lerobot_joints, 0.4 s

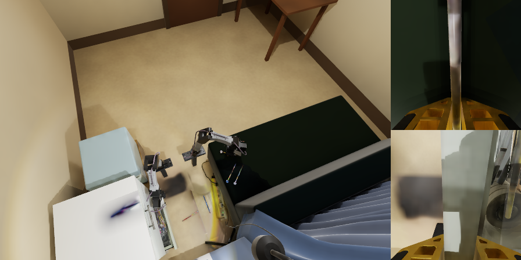R joints -18 100 51 -42 -1 -18, 257 -237 183, -1 3 -100, 1 -100 -3, 19. L joints 61 100 79 -72 0 6, 146 430 298, -2 -4 -100, 83 -56 0, 5. Camera 609 -64 1914, -43 17 -89, 36 93 0
{"right_j1.pos": -17.8, "right_j2.pos": 100.4, "right_j3.pos": 50.8, "right_j4.pos": -41.5, "right_j5.pos": -0.7, "right_j6.pos": -18.1, "right_grip.pos": 21, "left_j1.pos": 61.1, "left_j2.pos": 100.3, "left_j3.pos": 79.3, "left_j4.pos": -71.9, "left_j5.pos": 0.1, "left_j6.pos": 5.7, "left_grip.pos": 5}

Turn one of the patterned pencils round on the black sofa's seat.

{"right_j1.pos": -19.4, "right_j2.pos": 101.1, "right_j3.pos": 51.8, "right_j4.pos": -41.5, "right_j5.pos": 0.7, "right_j6.pos": -19.4, "right_grip.pos": 0, "left_j1.pos": 60.3, "left_j2.pos": 100.1, "left_j3.pos": 86.4, "left_j4.pos": -76.7, "left_j5.pos": 0.0, "left_j6.pos": 23.2, "left_grip.pos": 0}
